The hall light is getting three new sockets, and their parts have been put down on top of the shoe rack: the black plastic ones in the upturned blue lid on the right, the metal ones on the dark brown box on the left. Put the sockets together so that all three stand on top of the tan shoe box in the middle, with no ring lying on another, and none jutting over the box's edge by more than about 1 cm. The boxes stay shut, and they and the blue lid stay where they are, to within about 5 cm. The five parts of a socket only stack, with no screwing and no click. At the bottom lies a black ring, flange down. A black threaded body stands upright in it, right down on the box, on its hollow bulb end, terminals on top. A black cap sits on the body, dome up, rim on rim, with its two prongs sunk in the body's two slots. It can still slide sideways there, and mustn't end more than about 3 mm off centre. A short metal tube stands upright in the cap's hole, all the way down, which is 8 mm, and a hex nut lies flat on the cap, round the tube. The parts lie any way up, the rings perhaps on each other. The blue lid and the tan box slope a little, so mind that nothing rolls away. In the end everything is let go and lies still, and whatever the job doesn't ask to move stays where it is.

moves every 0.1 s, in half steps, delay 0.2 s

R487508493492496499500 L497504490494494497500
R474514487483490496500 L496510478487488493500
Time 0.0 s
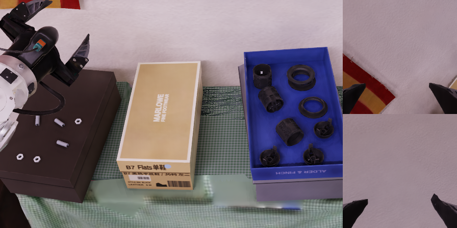C551 R584631420534480592591531473088e595677297 L435642428535521591563566460088e394623291

R466516477475486494500 L495510466481484490500
R461522472471484493500 L492514461477480488500
R457516468473484493500 L494510458479478488500
R457518470471484493500 L496510458476478486500
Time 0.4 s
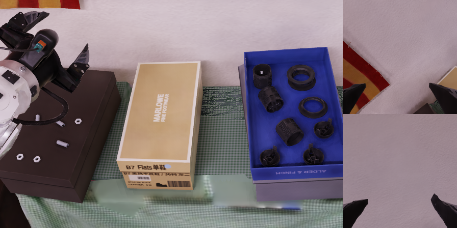C551 R576636416524497597595523477088e597676296 L433646422525532591572556460088e392622288

R455516470471482493500 L496510458476480486500
R457516470471484493500 L496508460479480488500
R457516470471484493500 L496512460477480488500
R453516473471482493500 L496510458477480488500
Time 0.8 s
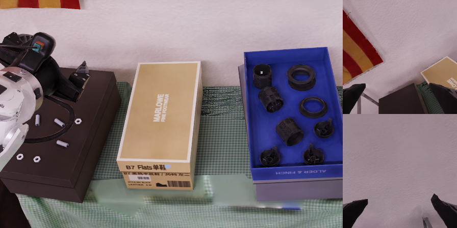C551 R567643410513519597598513485088e598673296 L431650413514547587584541464088e391622285

R455516472471482493500 L494510460477478488500
R455518472471484493500e507452509 L496510460477478488500
R457518472471484493500e511440507 L496510460477478488500
R463520474471484489500 L494510460479480490500e519460490
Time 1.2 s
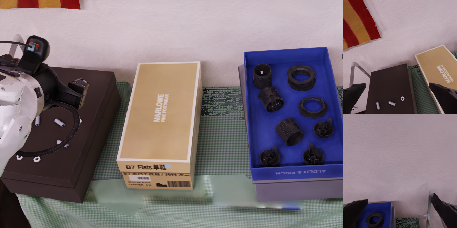C551 R556648404500541591600507497088e597668299 L429654404505563578593526473088e392619284

R459522474471484491500 L494512460477480490500e527450487
R455522474471484493500e497440510 L486508461477478492500
R455522474469484493500e497428508 L488508463477478490500
R463522474469486489500 L488512461477476490500
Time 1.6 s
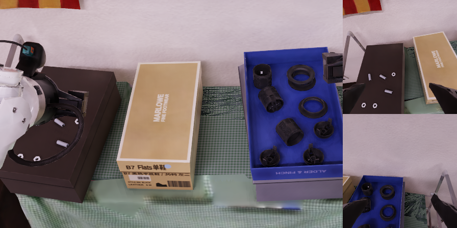C551 R546654398492561579600502509088e596657301 L428657395500576566598513484088e396612282

R461522474471484489500 L488512461477476490500e539448490
R459520476473484493500 L488510465477480492500e543448490
R481510488483492494500 L488500481488488497500
R489508491487494493500e492414485 L491500487492492499500
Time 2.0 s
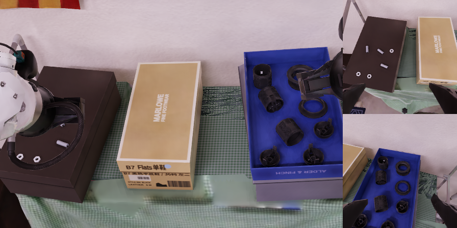C551 R537659392486578561598501521088e594643303 L427661387499587550600502499088e401605281

R480514486483492494500 L492506485492492497500
R491510489485494491500 L493504489494492499500e528474495
R491508491489494493500 L495502490494494499500e530472495
R504504498495500494500 L493498495
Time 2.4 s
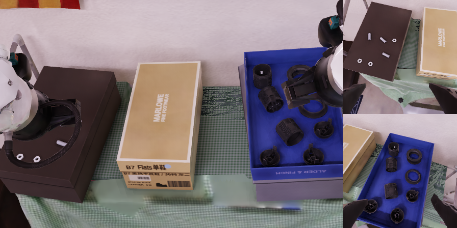C551 R532662389484585551596501528088e592627300 L426662384499589545600499504088e405601280

R500504496494500497500 L496498498
R493506493492496499500e468442483
R495502494493496495500 Le520484498
R500504496493498493500 Le524482498
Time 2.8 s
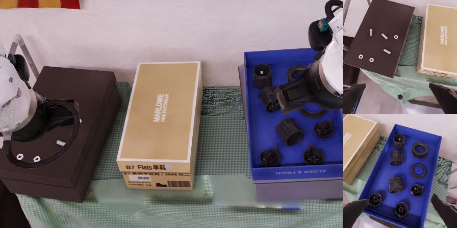C551 R530663387484588546595502530088e586615297 L426662383498590544600500505088e408598280

R498504496493498495500 L496496500
R504502498
R506500501
hold
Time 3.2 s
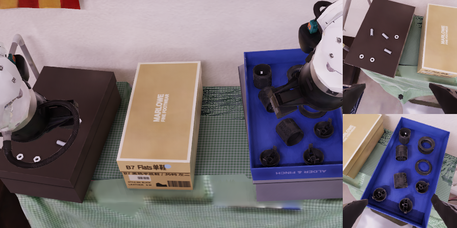C551 R529664386486590542595500532088e579606294 L425662383497590544600500505088e410597279

hold
hold
hold
hold
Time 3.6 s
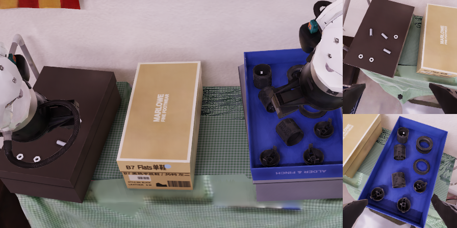C551 R529664386486590542595500531088e579605294 L426662383498590544600500505088e410596279

hold
R505518514504498502460
R509536527509496505460
R511556531509496507460
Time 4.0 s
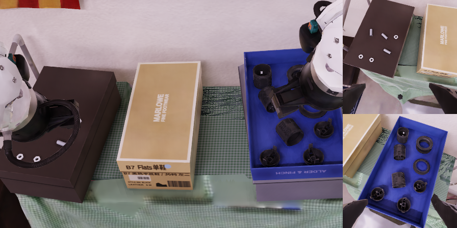C551 R530665388486589544595499532073e580606295 L426662383498590544600500505088e410596279

R512560535509496507463e517528512
R509550525507496505475e507516507
R517552528508498503490
R514558535511496507500
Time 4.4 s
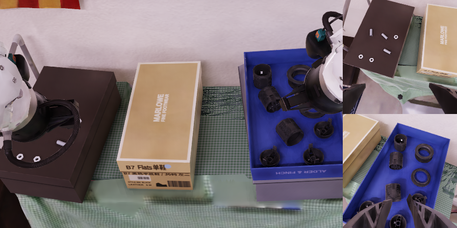C551 R532675395481585550594501535018e584612297 L426662383498590544600500505088e410596279

R515558529507498505500
R515552525507498505500
R511542527509496505500
R514542523504498504500e503520510
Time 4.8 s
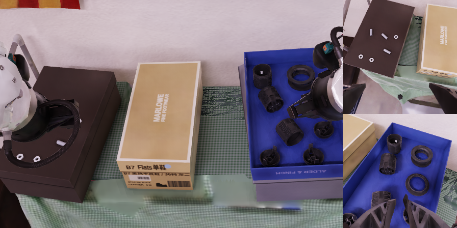C551 R534684402476579556593501538017e586618300 L426662383498590544600500505088e410596279

R510534519504500504500
R507522511
R505518506500498502500
R505516510502498502500
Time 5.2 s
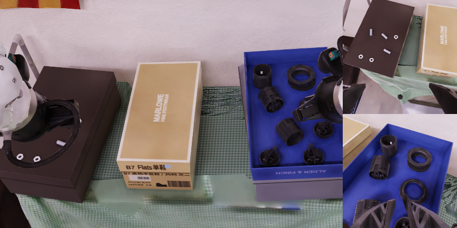C551 R536691406474577558592502538017e587621301 L426662383498590544600500505088e410596279

R507518509
R505516508502500502500
R503514510
R505518506502500502500
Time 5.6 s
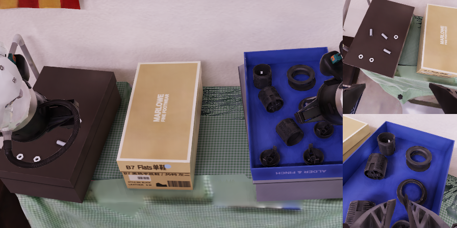C551 R537693409472575560592502540017e587623302 L426662383498590544600500505088e410596279

R505516508
R504512502
R502504500
hold
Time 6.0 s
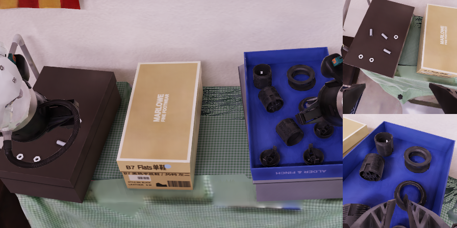C551 R538696410472574561592503540017e587625303 L426662383498590544600500505088e410596279

hold
R497510506
R493520515
R490528519
R490530521
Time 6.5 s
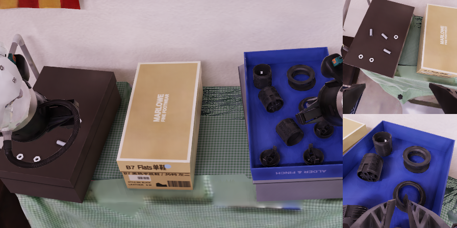C551 R537697411472574561592503539017e586626304 L426662383498590544600500505088e410596279

R490528519
R491522515
R493516511
R495510507
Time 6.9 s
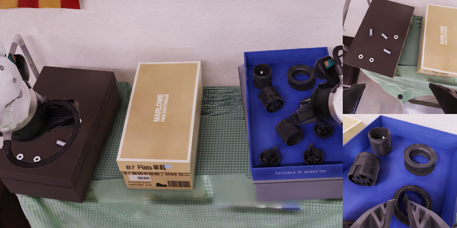C551 R535702415472574561592503539017e582629307 L426662383498590544600500505088e410596279

R498506502500500500483
R498502502500500500483
hold
hold
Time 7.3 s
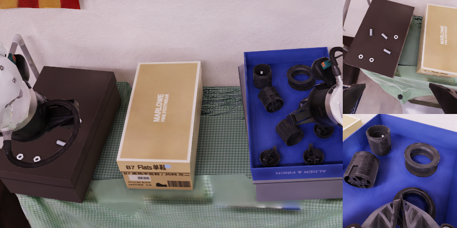C551 R535703416472574561592502539002e581630309 L426662383498590544600500505088e410596279

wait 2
R500498498
R500494498
R500480500
R500468502
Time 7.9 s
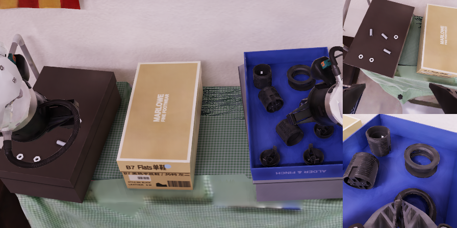C551 R535703416472574561592502539002e581630309 L426662383498590544600500505088e410596279

R498462504
R500462504
R500476504
R500488504
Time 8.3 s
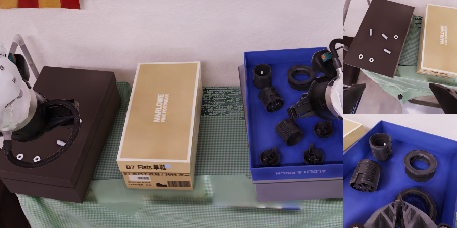C551 R535698416472575560592503540002e581628308 L426662383498590544600500505088e410596279

hold
hold
R472486499
R446474500502498500499
R428468501
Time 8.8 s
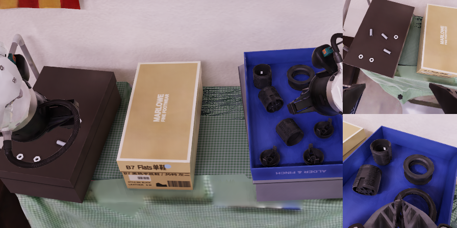C551 R534696416472575560592503539002e579627308 L426662383498590544600500505088e410596279

R430472499500496500499
R430472501
R460480504
R456488501502498500499
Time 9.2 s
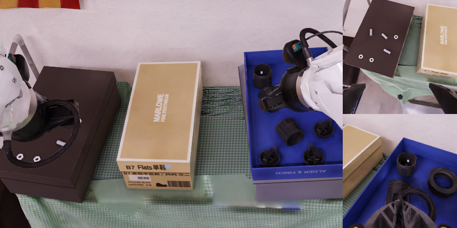C551 R519690416471574560591503541002e573625310 L426662383498590544600500505088e410596279

R444490502
R424488500500496500499e463512516
R454494501e479512510
R452500501
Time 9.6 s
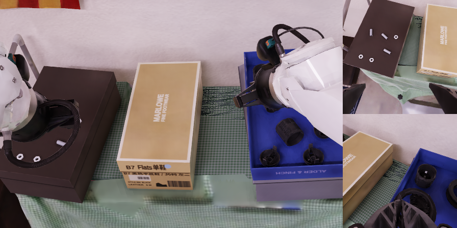C551 R508688416470574560591502542002e567625312 L426662383498590544600500505088e410596279

R442502502500498502499
R423502498
R454502499
R454508499
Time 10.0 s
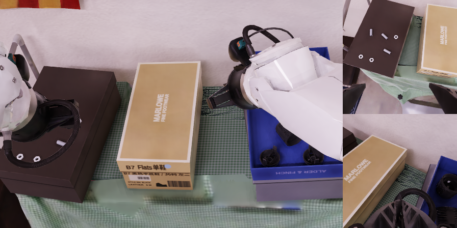C551 R496688416468574559590503544002e560627315 L426662383498590544600500505088e410596279

R444514502500500500499
R426518500500496500499
R454510501
R456514501
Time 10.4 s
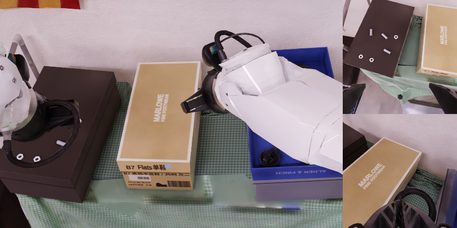C551 R485690416467574559589503545002e552630316 L426662383498590544600500505088e410596279

R446520502
R429528497500496500499
R456518499
R460524500
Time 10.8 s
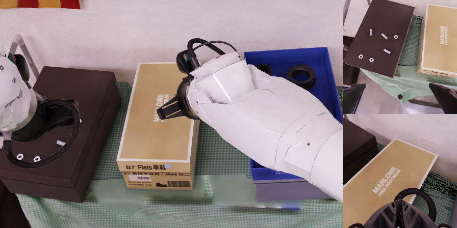C551 R473693416467574559589503546002e542634317 L426662383498590544600500505088e410596279

R454530503
R447536497
R462526500500498500499
R474524501
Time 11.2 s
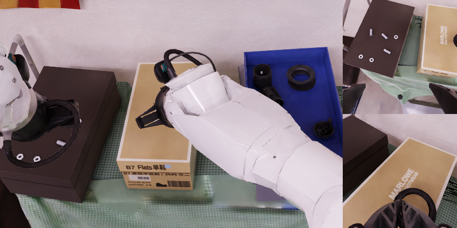C551 R464698416466573559588503547002e533640317 L426662383498590544600500505088e410596279

R482524502
R484522500
R488518499
R490514499
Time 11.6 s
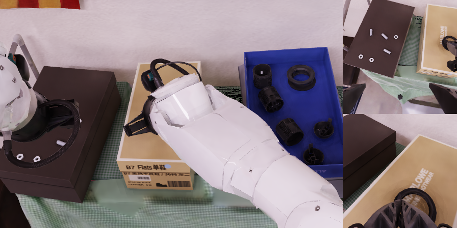C551 R459702416465573559588504547002e526645315 L426662383498590544600500505088e410596279

R490514499
R494510501
R498512500
R502514502
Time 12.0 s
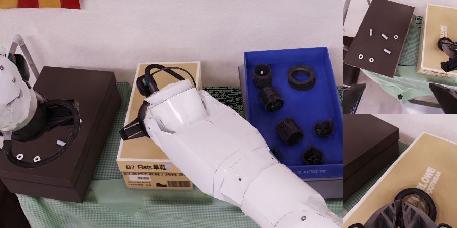C551 R457704416465573558588504547002e523648314 L426662383498590544600500505088e410596279

R500514500
R500508500
hold
hold
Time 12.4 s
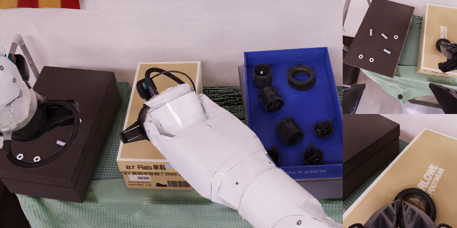C551 R457706416466573558588504547002e522650314 L426662383498590544600500505088e410596279

hold
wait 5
R500500500500498500517
R500500500500498500517
R500500500500500500512
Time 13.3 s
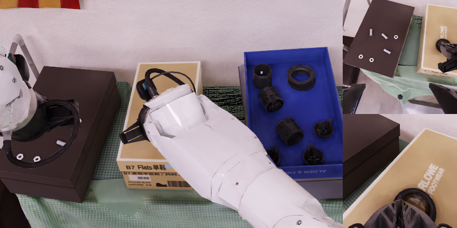C551 R457707416465573558588503548006e522650314 L426662383498590544600500505088e410596279

hold
hold
hold
hold
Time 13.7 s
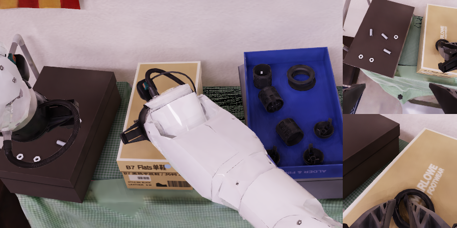C551 R457707416466573559588503548018e523648315 L426662383498590544600500505088e410596279

R503490494
R505482489
R517464488
R525454485500502500500
R548444495502510500500
R563440504504514500500
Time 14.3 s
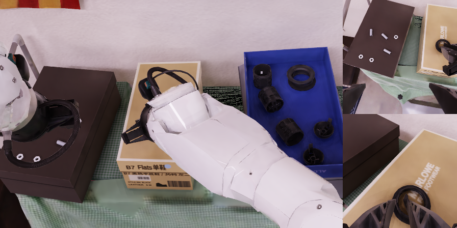C551 R460702414466574558588503547018e531642316 L426662383498590544600500505088e410596279

R567450511504514500540
R564460514502514500540e553486503
R560468514502512500537e547494503
R558474512500512502518
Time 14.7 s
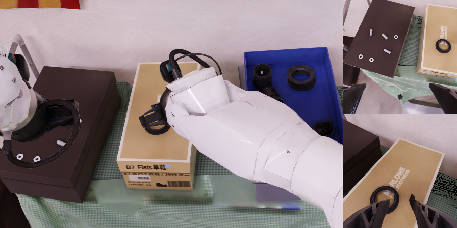C551 R474692416474573564593501537052e542634317 L426662383498590544600500505088e410596279

R566480515502516500506
R566476517504516500500
R566482515502514500500
R568486517502516500500
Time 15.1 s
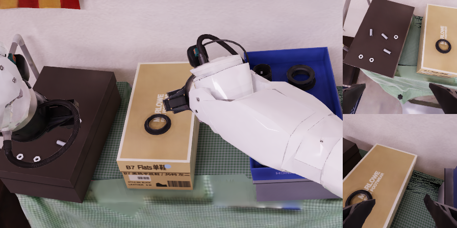C551 R487688419480572567596501527069e550633317 L426662383498590544600500505088e410596279

R568488517504516500500
R568494515504514500500
R572500515502516500500
R570504517502516500500
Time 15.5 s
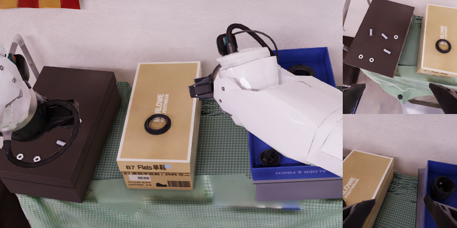C551 R500686422487570570599501517069e557632316 L426662383498590544600500505088e410596279

R568508517502516500500e530516499
R572514515502516498500e530520499
R566516513502514500500
R562520514502514500500
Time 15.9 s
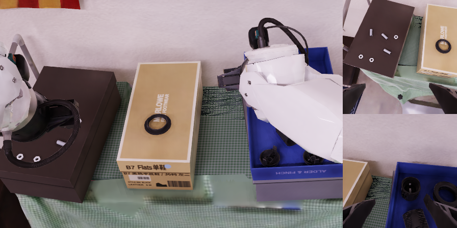C551 R515687425496569572600500505069e563633316 L426662383498590544600500505088e410596279

R558524512502514500500
R549524509500512500500
R541518508500508498500
R527510505
